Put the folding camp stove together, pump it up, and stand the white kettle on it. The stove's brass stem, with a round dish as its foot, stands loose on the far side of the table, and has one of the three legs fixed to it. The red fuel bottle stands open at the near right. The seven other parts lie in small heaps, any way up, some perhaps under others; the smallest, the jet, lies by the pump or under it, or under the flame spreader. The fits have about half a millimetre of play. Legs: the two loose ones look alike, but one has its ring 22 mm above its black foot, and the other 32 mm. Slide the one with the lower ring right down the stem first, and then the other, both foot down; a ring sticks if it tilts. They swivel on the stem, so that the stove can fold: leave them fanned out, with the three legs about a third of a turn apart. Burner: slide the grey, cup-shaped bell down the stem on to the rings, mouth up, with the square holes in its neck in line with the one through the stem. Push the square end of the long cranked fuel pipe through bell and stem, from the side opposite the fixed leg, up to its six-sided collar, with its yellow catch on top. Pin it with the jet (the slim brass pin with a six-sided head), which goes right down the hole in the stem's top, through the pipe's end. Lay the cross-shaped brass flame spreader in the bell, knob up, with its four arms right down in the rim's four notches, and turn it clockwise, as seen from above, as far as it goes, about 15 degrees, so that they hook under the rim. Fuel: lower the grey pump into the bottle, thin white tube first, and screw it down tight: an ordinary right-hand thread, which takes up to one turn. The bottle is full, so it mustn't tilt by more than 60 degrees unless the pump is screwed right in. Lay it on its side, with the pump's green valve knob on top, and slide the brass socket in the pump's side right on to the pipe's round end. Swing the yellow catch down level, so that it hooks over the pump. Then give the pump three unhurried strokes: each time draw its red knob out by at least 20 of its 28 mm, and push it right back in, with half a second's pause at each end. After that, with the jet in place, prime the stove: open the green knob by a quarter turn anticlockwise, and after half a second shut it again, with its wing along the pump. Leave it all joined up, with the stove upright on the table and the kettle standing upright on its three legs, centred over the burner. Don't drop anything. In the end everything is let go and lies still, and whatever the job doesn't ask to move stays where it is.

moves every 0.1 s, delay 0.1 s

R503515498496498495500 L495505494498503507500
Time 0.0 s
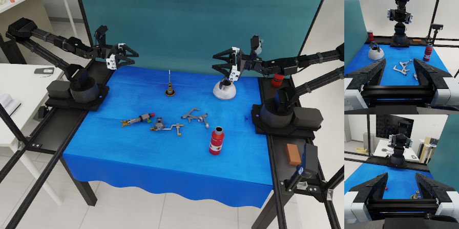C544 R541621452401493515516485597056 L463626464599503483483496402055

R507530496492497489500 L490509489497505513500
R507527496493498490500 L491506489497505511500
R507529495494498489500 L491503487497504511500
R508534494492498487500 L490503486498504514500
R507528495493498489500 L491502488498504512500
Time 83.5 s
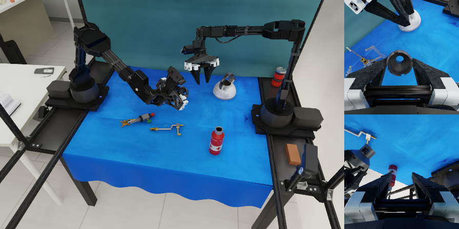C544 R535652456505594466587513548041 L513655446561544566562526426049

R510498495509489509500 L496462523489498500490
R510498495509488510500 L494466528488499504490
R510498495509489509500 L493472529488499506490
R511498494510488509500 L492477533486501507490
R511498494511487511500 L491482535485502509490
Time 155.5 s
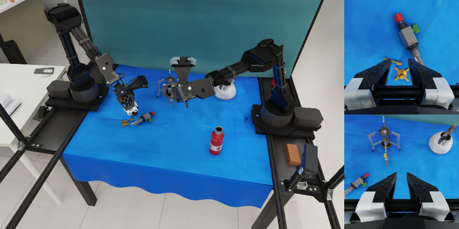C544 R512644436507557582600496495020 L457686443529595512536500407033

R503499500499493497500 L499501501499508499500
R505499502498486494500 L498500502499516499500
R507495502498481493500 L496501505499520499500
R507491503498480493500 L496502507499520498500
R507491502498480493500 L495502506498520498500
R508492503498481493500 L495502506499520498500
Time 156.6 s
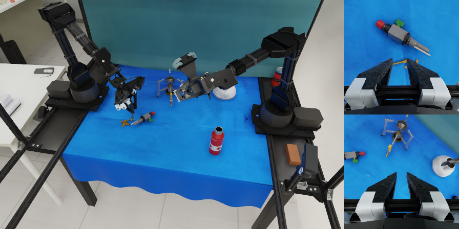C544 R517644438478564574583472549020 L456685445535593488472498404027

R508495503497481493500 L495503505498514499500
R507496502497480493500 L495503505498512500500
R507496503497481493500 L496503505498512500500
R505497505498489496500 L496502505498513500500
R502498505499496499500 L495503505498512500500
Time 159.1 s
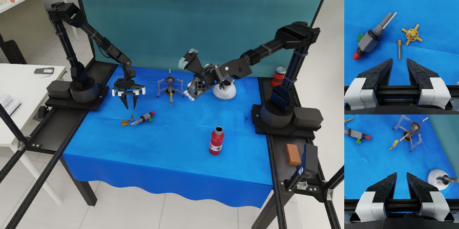C544 R520643439466570563561465571020 L450687451505588453400502494027

hold
L500508498495500501500
L501514496491500501500
L500512497493499501500
L498512497494498502500
L496511497495499501500
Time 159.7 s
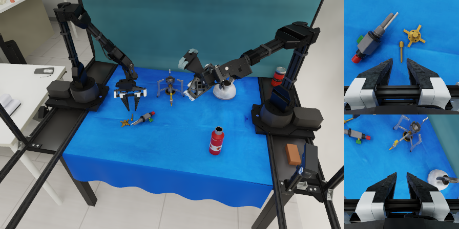C544 R520643439466570563561465571020 L452691450505584446400503496027

L496512498495499502500
L495511498496499502500
L494510497498499502500
L494507497
L494507497
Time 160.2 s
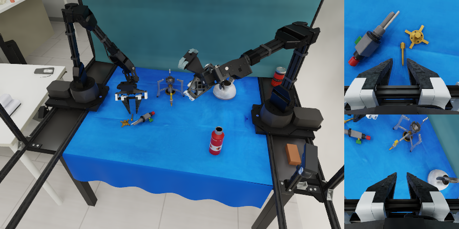C544 R520643439466570563561465571020 L452695449505582443400503495027

L493509497
L493508497
L492505496
L492503497
L492502497
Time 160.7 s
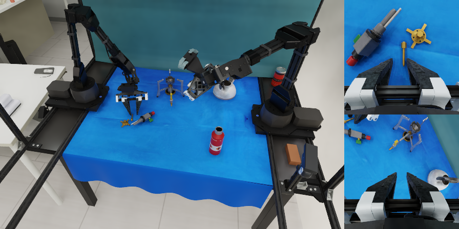C544 R520643439466570563561465571020 L453696449506582443400503494027

L492502497
L492502497
L494501497
L496501498
L497501499
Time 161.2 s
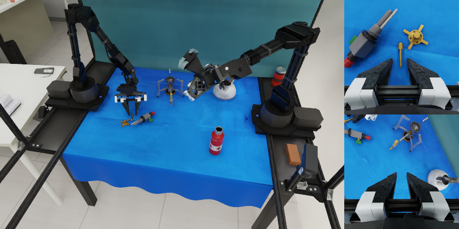C544 R520643439466570563561465571020 L451697448504582442400502495027

hold
hold
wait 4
L500500500500500501473
L500500500500500500473
L502500501500500500486
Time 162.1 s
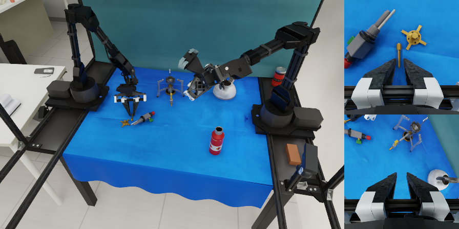C544 R520643439466570563561465571020 L450697448503581442400501495004

hold
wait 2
L502492501
L502485501
L502471500
L505460500
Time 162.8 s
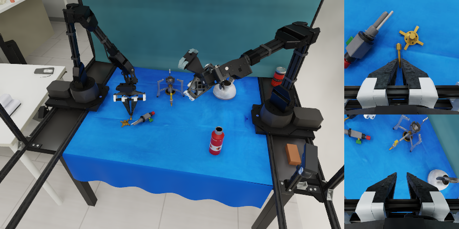C544 R520643439466570563561465571020 L449693448502582442400499495004

L505470500
L505484501
L504493501
L505494500
L506495500
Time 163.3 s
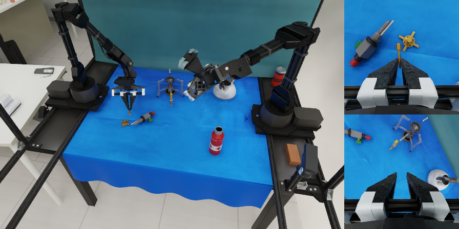C544 R520643439466570563561465571020 L449687448501582442400499496004

L506496500
L505496500
L503497500
L502499500
hold
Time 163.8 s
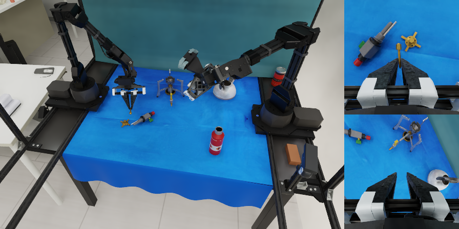C544 R520643439466570563561465571020 L450686448503582442400501496004

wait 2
R492502502501496494500 L514492502494500497496
R484505504502491489500 L526485503487500495496
R485504504501494492500 L522488504489499497497
R483506504501494491509 L524488504488499498497
R479506502502492489509 L528485502486500496497
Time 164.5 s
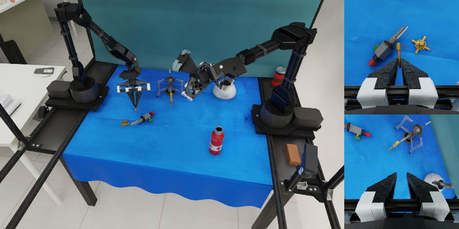C544 R516644441469572562549456575023 L458681449507573432400505495004

R482506502501494491505 L525487503488500497497
R482506504501494491500 L526486504488499497497
R479506504501492490500 L530484503486500496497
R482506502501493491500 L526486503488500496497
R481505503501493491500 L527485503487500496497
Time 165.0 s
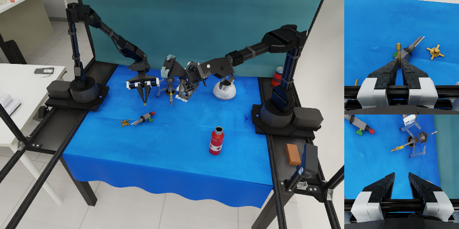C544 R508646442473575560531447579028 L471674450511558419401510493004

R479505504502492489500 L531482503485500495497
R482504503501494492500 L526485503488499496497
R483504504501495492500 L525485504488499496497
R483504503501494492500 L525486503488500496497
R484504502501494492500 L525485504488500495497
